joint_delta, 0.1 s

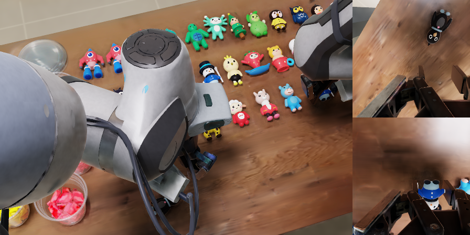R joints -10 9 -4 -154 4 163 -20, 397 -403 25, -1 1 -100, -6 100 1, 42. L joints -30 4 -20 -146 -9 153 9, 299 -61 93, -4 -10 -99, 77 63 -9, 44. Camera -20 44 864, 47 -14 -87, -28 -96 0

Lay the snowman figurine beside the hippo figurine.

R504517497516492506509460 L489485490480597480601501
